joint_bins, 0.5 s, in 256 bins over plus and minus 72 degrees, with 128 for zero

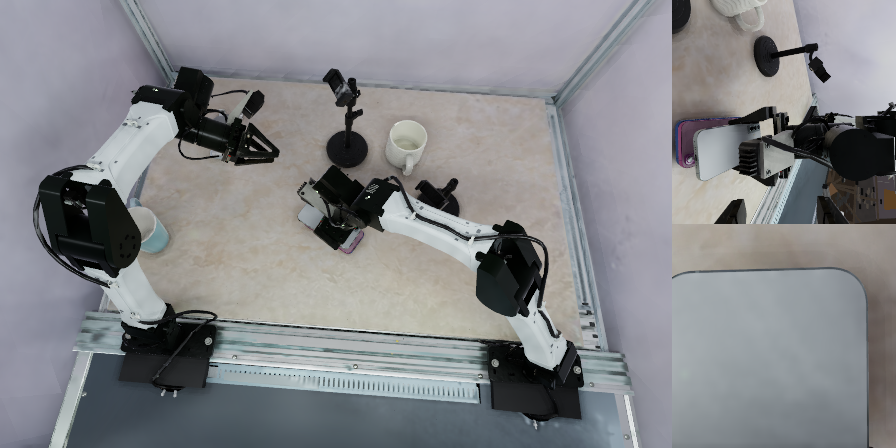R joints 58 135 114 -48 -1 -3, 284 64 56, 17 32 -93, 87 -49 -2, 71. L joints -8 109 93 -63 65 0, 362 195 223, -5 -91 -41, -23 -39 89, 40. Camera -39 38 883, 36 2 -93, 7 -100 1

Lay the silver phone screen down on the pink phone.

128 129 121 136 127 127 85 128 128 129 132 125 126 112
